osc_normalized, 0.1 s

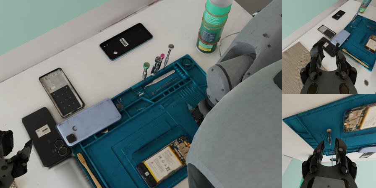R 230 -112 57, 11 1 -99, 22 97 4, 33. L 399 302 159, 57 -70 -42, -77 -63 1, 34. Camera 29 236 858, 39 -28 -88, -58 -82 0

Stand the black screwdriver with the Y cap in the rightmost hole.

[0.001, -0.001, -0.014, -0.012, -0.002, 0.010, 0.44, 0.000, 0.000, 0.000, 0.000, 0.000, 0.000, 0.44]
